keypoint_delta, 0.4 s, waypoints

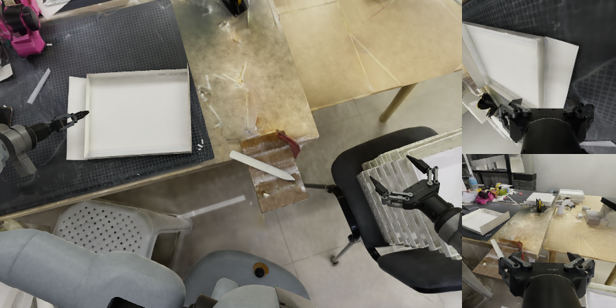R 372 890 218, -41 50 76, 88 0 48, 102. L -455 1083 416, 43 68 59, -82 57 -6, 102. Camera 1114, 0 96 27, 100 0 0

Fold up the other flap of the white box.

R500500500500501500500500500 L515495504503495502496500500
